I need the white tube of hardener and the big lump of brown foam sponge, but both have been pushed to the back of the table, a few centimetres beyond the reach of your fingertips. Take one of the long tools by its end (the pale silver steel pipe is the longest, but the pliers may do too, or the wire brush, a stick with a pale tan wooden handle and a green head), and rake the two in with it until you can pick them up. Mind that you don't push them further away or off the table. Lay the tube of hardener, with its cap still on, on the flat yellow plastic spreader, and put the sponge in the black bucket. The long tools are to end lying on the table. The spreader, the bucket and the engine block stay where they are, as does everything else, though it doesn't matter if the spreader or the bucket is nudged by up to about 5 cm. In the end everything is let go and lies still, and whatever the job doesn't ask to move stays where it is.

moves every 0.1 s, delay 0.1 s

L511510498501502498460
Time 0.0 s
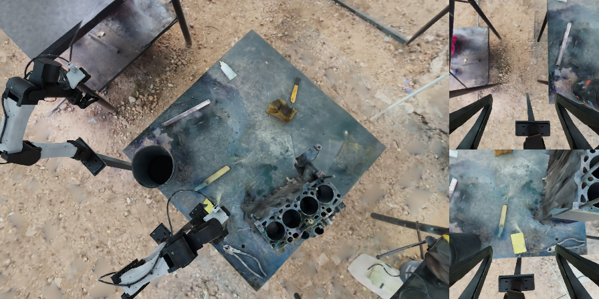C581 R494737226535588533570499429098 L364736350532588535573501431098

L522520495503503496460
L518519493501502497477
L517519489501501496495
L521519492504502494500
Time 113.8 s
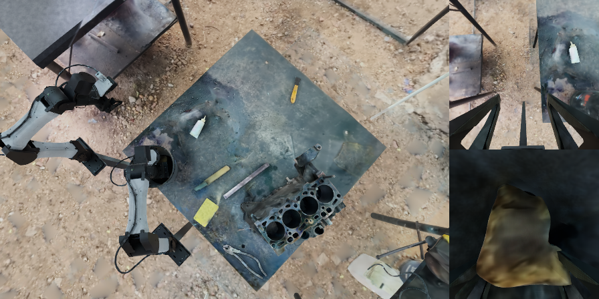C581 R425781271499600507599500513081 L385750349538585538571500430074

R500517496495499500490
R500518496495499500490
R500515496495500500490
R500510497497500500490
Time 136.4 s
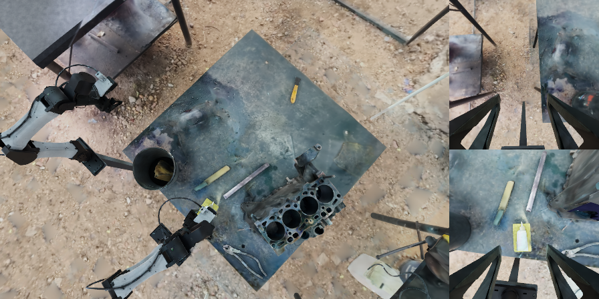C581 R482768223528588538581500441071 L385750349538585538571500430074

done
